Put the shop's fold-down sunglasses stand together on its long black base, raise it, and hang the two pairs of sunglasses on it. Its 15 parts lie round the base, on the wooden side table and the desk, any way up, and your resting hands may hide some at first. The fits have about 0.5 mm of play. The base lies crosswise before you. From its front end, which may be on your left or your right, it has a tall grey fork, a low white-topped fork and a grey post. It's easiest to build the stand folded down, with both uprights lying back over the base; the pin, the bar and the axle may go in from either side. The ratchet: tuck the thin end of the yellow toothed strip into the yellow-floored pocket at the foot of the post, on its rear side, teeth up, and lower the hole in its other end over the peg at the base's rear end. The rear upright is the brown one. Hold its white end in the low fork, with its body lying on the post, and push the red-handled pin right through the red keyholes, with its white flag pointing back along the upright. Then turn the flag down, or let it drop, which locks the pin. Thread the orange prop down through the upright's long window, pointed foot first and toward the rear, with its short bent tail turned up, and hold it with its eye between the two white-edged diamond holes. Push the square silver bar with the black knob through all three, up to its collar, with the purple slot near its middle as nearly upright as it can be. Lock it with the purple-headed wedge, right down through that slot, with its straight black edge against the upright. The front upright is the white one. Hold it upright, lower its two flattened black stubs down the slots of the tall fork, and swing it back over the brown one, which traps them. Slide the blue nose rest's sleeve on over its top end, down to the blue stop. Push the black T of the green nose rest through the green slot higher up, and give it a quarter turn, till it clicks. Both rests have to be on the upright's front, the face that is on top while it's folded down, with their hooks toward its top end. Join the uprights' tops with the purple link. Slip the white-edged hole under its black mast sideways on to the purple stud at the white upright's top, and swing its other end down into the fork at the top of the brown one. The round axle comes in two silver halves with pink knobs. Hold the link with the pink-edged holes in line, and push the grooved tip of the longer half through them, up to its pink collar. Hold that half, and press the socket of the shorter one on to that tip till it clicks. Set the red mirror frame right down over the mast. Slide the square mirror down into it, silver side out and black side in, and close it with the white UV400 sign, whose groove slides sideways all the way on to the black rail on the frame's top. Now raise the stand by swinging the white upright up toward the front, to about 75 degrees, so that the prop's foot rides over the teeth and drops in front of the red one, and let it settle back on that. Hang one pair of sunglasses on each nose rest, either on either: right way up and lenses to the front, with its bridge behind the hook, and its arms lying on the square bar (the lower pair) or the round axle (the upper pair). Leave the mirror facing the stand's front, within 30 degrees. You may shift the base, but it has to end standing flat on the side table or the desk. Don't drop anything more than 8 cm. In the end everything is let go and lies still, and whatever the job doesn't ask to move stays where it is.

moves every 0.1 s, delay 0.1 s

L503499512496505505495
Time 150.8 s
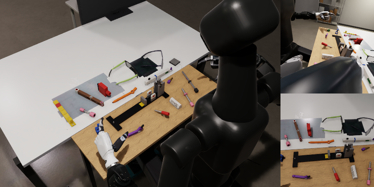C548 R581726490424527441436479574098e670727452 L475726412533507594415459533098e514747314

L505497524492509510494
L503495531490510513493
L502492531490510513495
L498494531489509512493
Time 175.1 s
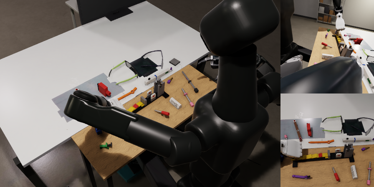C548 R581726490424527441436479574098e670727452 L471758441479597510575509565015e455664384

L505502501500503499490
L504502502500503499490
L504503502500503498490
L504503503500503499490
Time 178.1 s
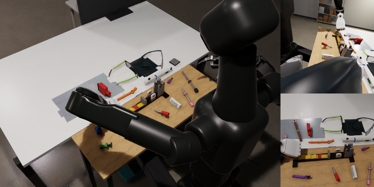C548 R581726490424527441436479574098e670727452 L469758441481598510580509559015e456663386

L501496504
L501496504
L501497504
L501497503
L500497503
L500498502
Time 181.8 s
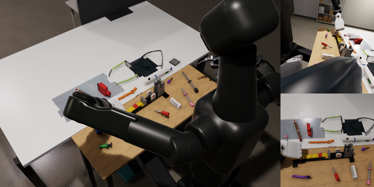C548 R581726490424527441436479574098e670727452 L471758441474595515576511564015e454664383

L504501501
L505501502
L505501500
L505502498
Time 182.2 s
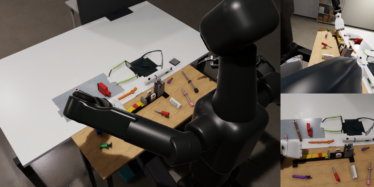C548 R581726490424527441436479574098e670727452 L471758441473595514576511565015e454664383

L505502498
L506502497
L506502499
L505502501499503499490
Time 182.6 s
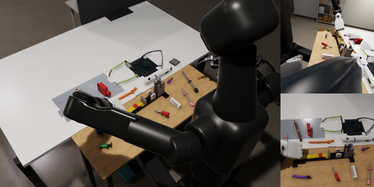C548 R581726490424527441436479574098e670727452 L471758441473595515575511565015e454664383

L504502501499504499490
L503502502499503500490
L503502503499503500490
L503502504499504500490
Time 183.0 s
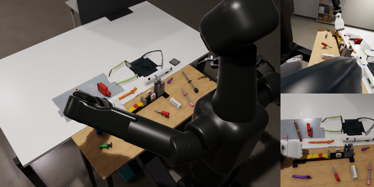C548 R581726490424527441436479574098e670727452 L471758441475596514577511563015e454664383

L503502504499504500490
L503503504499504500490
L503502506500504500490
L504502508500504501490
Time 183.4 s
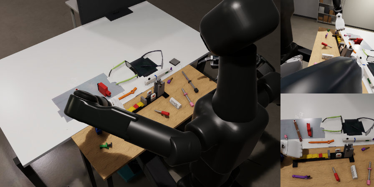C548 R581726490424527441436479574098e670727452 L471758442475596514579511561015e455664384

L505502507500503501490
L506502505
L507502505
L507502505
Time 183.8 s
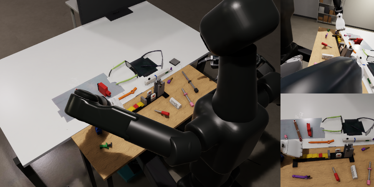C548 R581726490424527441436479574098e670727452 L470758443475596515579512560015e455664384

L507502505
L507502505
L507502504
L507502504
L507502505
L506502505
L506502505
L507501505
L507502504
L504499501
L500496498
L497493496
L495491494
L495494500
L498497505
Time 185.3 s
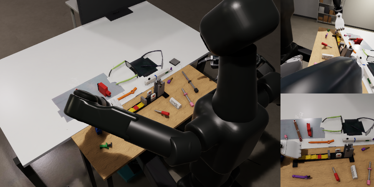C548 R581726490424527441436479574098e670727452 L470758440476596513580512559015e455664384

L501497506
L501496506
L501496506
L501496506
L501496506
L501497504
L501498503
L501498502
L500499502
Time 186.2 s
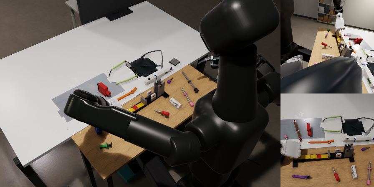C548 R581726490424527441436479574098e670727452 L469758441475596514580512558015e455664384

hold
hold
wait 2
L501496495501497498490
L502492491501495497490
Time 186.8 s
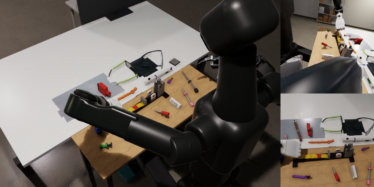C548 R581726490424527441436479574098e670727452 L470758441475596515580512559015e455663383

L501495491500495498490
L498499495500495499490
L499500498500497500490
L499500498
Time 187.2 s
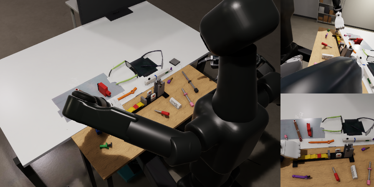C548 R581726490424527441436479574098e670727452 L471757439476596514578510562015e454663382

L498499498
L497499498
L497499498
L497500498
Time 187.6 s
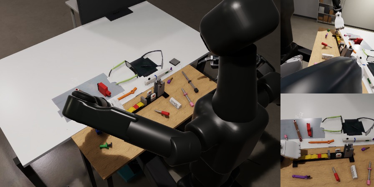C548 R581726490424527441436479574098e670727452 L471757439476596514578510562015e454662381

L498500498
hold
hold
hold
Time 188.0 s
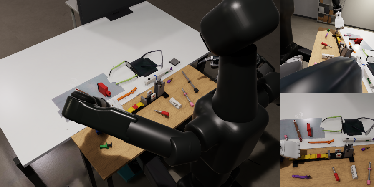C548 R581726490424527441436479574098e670727452 L470756439476596513577510563015e454663381

hold
L502502501
L504505502500499501490
L504504501
L505505500499500502490
L504507501498501503490
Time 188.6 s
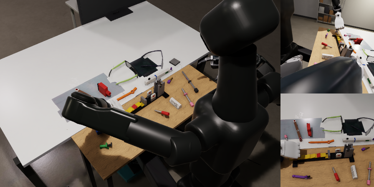C548 R581726490424527441436479574098e670727452 L470757439473596513575512565015e454663381

L505506501498502501490
L505503500
L504503500
L503502500
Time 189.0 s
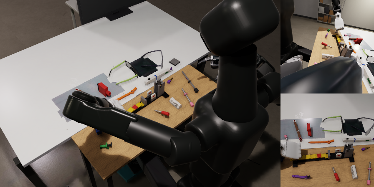C548 R581726490424527441436479574098e670727452 L471758440473595513576513564015e454663382

L503502500
L503502500
L503502500
L502502499
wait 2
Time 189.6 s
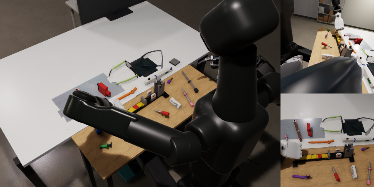C548 R581726490424527441436479574098e670727452 L471758440473596513576513564015e454663383

hold
L499502498
L498502498501500499490
L501501500
L502499502
L502499503
L502499504
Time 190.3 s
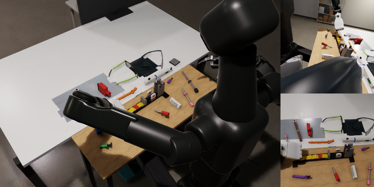C548 R581726490424527441436479574098e670727452 L472758440474596513576512563015e454664383

L503500504
L503500504
L502500501
L501500499
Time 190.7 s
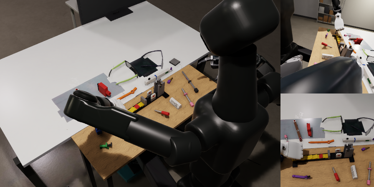C548 R581726490424527441436479574098e670727452 L473759441474596513576512563015e455664384

L502500499
L502500498
L501500500500501500490
L500500502500502499490
